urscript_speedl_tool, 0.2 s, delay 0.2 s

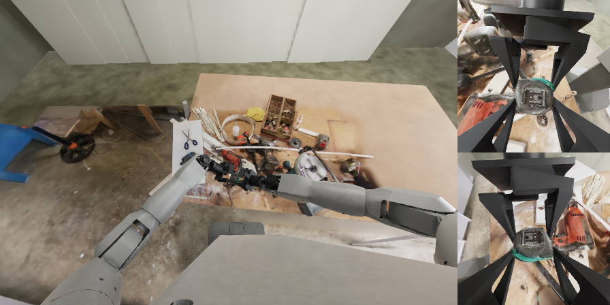R 50 813 237, -72 62 30, 37 -1 93, 64. L 15 814 247, 74 64 -21, -27 0 -96, 60. Base. Camera 949, -1 90 44, 100 1 0

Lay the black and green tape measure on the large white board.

speedl(in_tool([0.045, -0.036, -0.039, 0.06, 0.07, -0.01]), a=5) # right
rq_move(3) # right
speedl(in_tool([-0.006, 0.001, 0.000, 0.00, 0.00, 0.00]), a=5) # left
rq_move(146) # left
set_base([0.000, 0.000, 0.00])
